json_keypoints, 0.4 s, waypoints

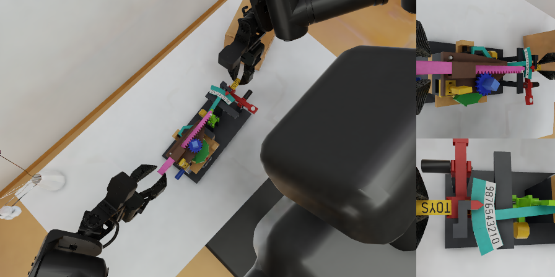R 340 -217 151, -12 25 -96, 99 13 -9, 17. L 285 169 239, 9 -70 -71, -99 -12 0, 28. Camera 140 119 1049, 14 -14 -98, -70 -71 0
{"right": {"points": [355.1, -246.4, 266.2, 321.8, -219.1, 152.6, 358.7, -214.3, 149.1]}, "left": {"points": [274.5, 253.3, 324.1, 261.1, 165.9, 239.5, 308.5, 171.7, 239.5]}}

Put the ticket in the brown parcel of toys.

{"right": {"points": [354.2, -255.3, 266.2, 323.7, -226.9, 152.4, 357.0, -223.5, 149.3]}, "left": {"points": [274.1, 252.2, 324.6, 260.3, 164.9, 240.0, 308.5, 170.8, 240.0]}}
